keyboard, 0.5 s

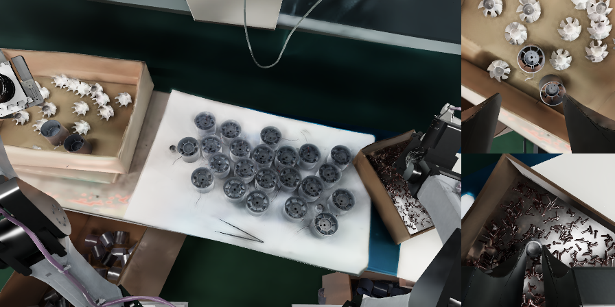R 434 745 306, 41 72 55, 81 -2 -59, 16. L -458 623 393, -25 83 51, 90 0 44, 66. Camera 814, 0 91 41, 100 0 0

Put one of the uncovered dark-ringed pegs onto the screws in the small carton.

R> r1 x16
